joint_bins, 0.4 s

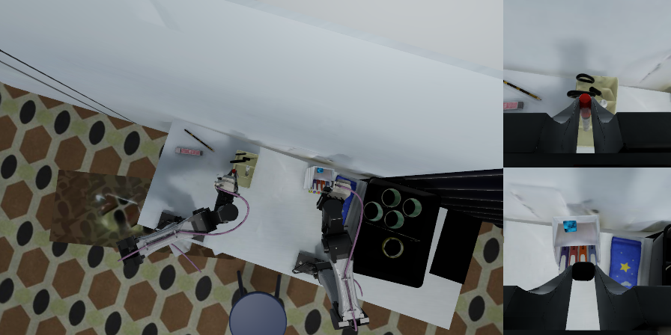R joints 26 70 73 -42 16 14, 318 -198 265, 78 7 -62, 8 -100 -1, 26. L joints -52 60 43 -7 -53 -25, 284 151 231, 97 6 -25, 8 -99 9, 13. Camera 251 63 1471, 6 2 -100, 28 -96 -1

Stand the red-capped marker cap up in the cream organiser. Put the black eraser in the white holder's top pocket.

116 151 136 144 117 118 62 142 147 114 168 142 137 23
